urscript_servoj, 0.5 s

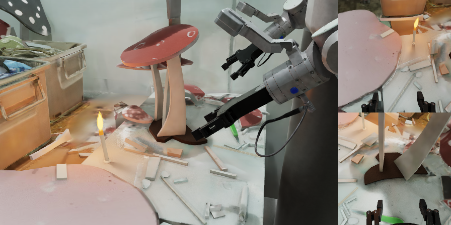R joints -55 23 -4 -123 -4 15 8, 238 -205 193, 71 26 -66, 46 -87 15, 65. L joints 59 19 1 -127 -13 14 6, 246 230 200, 79 -11 -61, -14 -99 0, 70. Camera 171 767 447, 24 -89 -38, -97 -26 0
servoj([-0.9575, 0.4047, -0.0618, -2.1554, -0.0630, 0.2697, 0.1402]) # right
rq_move(17) # right
servoj([1.0370, 0.3330, 0.0169, -2.2229, -0.2344, 0.2494, 0.0989]) # left
rq_move(0) # left

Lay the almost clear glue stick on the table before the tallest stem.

servoj([-0.7065, 0.6785, -0.2612, -2.0745, -0.3322, 0.3113, 0.3572]) # right
rq_move(48) # right
